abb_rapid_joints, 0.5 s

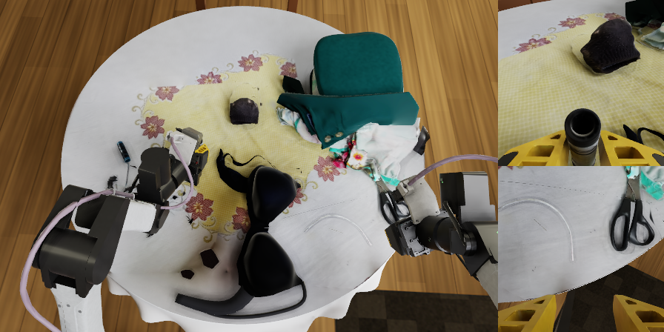R joints 4 74 59 -53 -8 -20, 286 -263 153, 36 18 -92, 43 -90 0, 38. L joints -12 123 51 51 13 5, 503 171 52, 86 -40 -33, -43 -90 -2, 18. Camera 32 34 904, 45 1 -90, 5 -100 1
T_ROB_R: MoveAbsJ [4.4,73.6,58.9,-53.1,-8.2,-19.6], vmax, fine, tool0;
T_ROB_R: g_MoveTo 38.2;
T_ROB_L: MoveAbsJ [-11.5,123.0,51.4,51.3,12.6,5.3], vmax, fine, tool0;
T_ROB_L: g_MoveTo 18.0;

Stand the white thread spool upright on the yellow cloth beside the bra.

T_ROB_R: g_MoveTo 38.6;
T_ROB_L: MoveAbsJ [-11.8,125.1,51.2,52.2,13.4,4.9], vmax, fine, tool0;
T_ROB_L: g_MoveTo 13.9;
